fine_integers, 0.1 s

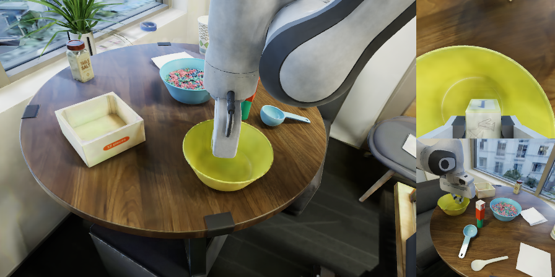R 549 176 77, -1 0 -100, 47 -88 0, 28. Camera 404 527 410, 33 -66 -67, -85 -51 9
54948,17553,7713,30455,7656,-94,2833

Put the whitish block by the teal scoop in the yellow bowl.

55060,17541,6954,30462,7669,-68,2326
